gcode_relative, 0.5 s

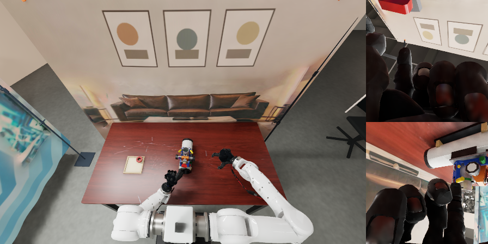R 411 -247 247, -13 41 -90, -94 -34 -2, 73, tips -77 -109 163, -51 -199 171, -30 -151 102, -14 -149 95, -2 -130 70. L 348 11 216, 59 -81 0, 24 17 96, 23, tips -23 138 200, -8 160 188, -1 133 118, 2 131 100, 14 126 83. Camera -71 -30 1282, 63 4 -77, 4 -100 -2

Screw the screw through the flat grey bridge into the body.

T1 G91 G1 X0.0 Y0.0 Z0.0 A0.0 B0.0 C0.0 S75.0
T2 G91 G1 X4.2 Y-8.9 Z-16.5 A15.9 B-10.9 C4.0 S25.3
